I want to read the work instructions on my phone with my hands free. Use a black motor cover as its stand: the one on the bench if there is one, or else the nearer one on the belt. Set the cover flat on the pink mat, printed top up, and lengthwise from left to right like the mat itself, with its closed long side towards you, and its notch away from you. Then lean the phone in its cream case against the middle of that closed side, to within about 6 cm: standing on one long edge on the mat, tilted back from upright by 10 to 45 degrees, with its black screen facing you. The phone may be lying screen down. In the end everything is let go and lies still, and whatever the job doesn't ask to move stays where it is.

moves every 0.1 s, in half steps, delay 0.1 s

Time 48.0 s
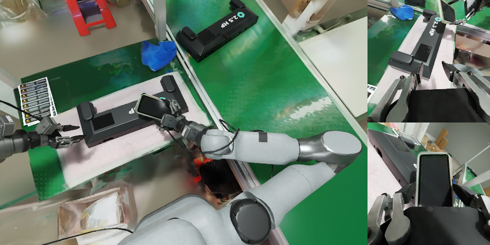C569 R481692331432541560532442575088e623643279 L421686305557575535567483427047e378600194

R455516455523474487490 L548500521484520501500
R463520460522476485490 L549500522484520501500
R464520461523476484490e473488538 L549500522484520501500
R469522468525478483490e469484540 L552500523486520500500
R472520473528480484490 L555500523486518500500
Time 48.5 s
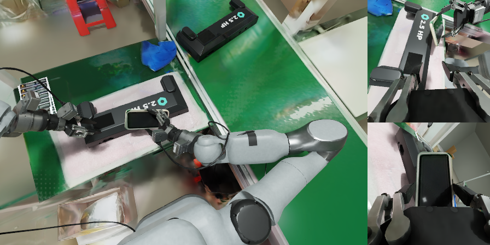C569 R471697321425538553506423564088e617642287 L435685310561578511552472419047e386595216

R477520480526484485490 L552502523486518500500
R480518482521486488490 L545500520487516502500
R485516486518488490490 L534502518489512502500
R490514490514490493490 L527500515493508500500
R493512493510492493490 L522502511494506499500
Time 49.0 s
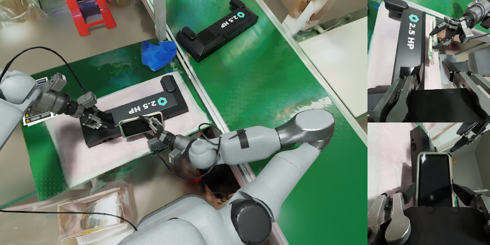C569 R467700318422536552492413548088e611641294 L445685313561579496541463417047e394595232

R494510495508494494490 L518502509496506501500
R493504497508496497490 L514500507496506501500e522498526
R493502497508496497490 L513500505
R495502496508496497490e486488512 L512502507497504502500
R494504495508496497490e485488513 L512502507496504501500
